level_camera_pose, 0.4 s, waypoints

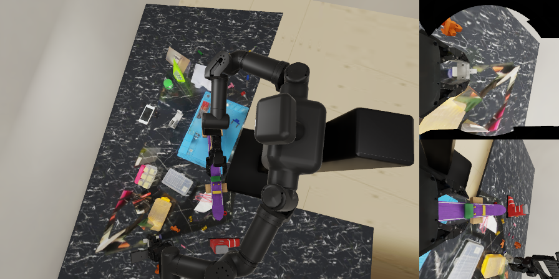R 33 1159 25, 4 71 -70, -100 -1 -6, 66. L -329 1201 -340, -50 86 -7, -12 0 99, 54. Camera 1259, 0 98 19, 100 0 0
R508790256504571430400499494066 L418800165450586493488500599054

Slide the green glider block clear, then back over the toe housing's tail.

R509793254504571430400499494066 L418800165450586493488500599047
